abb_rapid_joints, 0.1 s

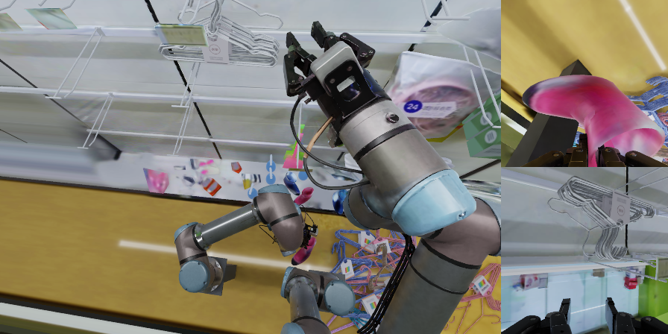R joints 82 -107 66 -138 -52 1, 424 -35 1608, 87 49 0, -49 87 1, 41. L joints 26 -20 109 -186 -128 62, 205 -216 404, -52 -37 -77, 74 -64 -19, 10. Camera 81 -13 1883, 37 12 -92, 12 -99 -8
T_ROB_R: MoveAbsJ [82.1,-106.8,65.7,-138.5,-52.3,0.6], vmax, fine, tool0;
T_ROB_R: g_MoveTo 41.2;
T_ROB_L: MoveAbsJ [26.4,-19.7,108.8,-186.2,-128.5,61.6], vmax, fine, tool0;
T_ROB_L: g_MoveTo 10.5;

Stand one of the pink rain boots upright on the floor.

T_ROB_R: g_MoveTo 40.5;
T_ROB_L: MoveAbsJ [34.2,-14.6,108.7,-192.0,-126.9,65.9], vmax, fine, tool0;
T_ROB_L: g_MoveTo 0.0;
